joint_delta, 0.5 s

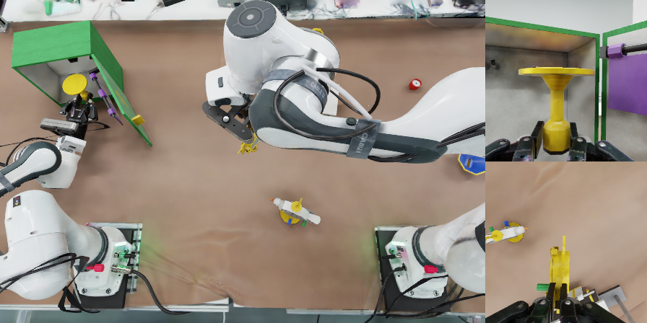R joints 46 9 20 -90 -6 99 -75, 280 16 388, 1 -2 -100, 62 79 -1, 6. L joints 114 80 -60 -144 -113 143 -143, 535 628 125, 98 -17 9, -17 -99 0, 31. Camera -38 26 1051, 32 2 -95, 0 -100 -2

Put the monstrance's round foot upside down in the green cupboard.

R500500500500500500500494 L493499495499492495505469
